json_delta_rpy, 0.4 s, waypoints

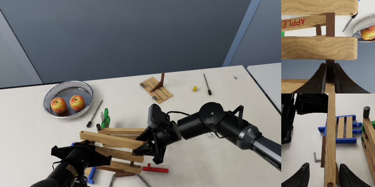R 238 -10 221, -2 82 -57, 93 -19 -32, 37. L 266 139 206, 77 -14 -63, 25 97 8, 11. Camera 0 7 746, 65 -7 -76, -10 -99 0

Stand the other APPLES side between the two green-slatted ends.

{"right": {"position": {"x": 4.5, "y": 5.6, "z": -4.6}, "rotation": {"roll": -0.1, "pitch": -0.7, "yaw": -1.1}, "grip": 0.36}, "left": {"position": {"x": -0.1, "y": -0.1, "z": 0.0}, "rotation": {"roll": 0.0, "pitch": -0.1, "yaw": 0.0}, "grip": 0.00}}
